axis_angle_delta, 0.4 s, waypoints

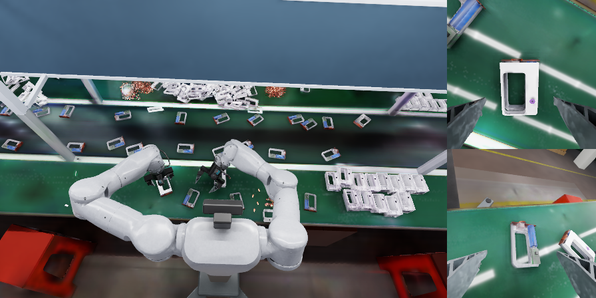R 333 99 99, -52 56 -64, 39 83 41, 82. L 366 320 82, -1 0 -100, -43 90 0, 82. Camera -147 10 1258, 52 -1 -85, 3 -100 3

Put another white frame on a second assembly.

right position: 7.1 -5.8 -2.6; rotation: -0.62 -0.73 0.30 36.5; gripper: 8.3
left position: 0.0 0.0 0.0; gripper: 8.2
